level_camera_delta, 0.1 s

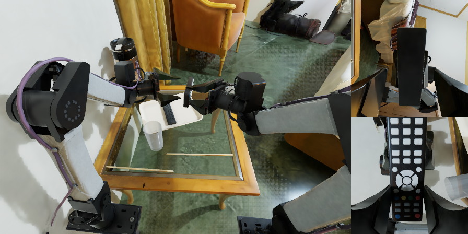R 34 349 436, -74 13 66, -5 97 -24, 48. L -15 362 493, 94 13 31, 5 -97 25, 73. Camera 567, -4 73 69, 100 5 0

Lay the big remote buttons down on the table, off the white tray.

R500500500500500500482 L521498495502498500500
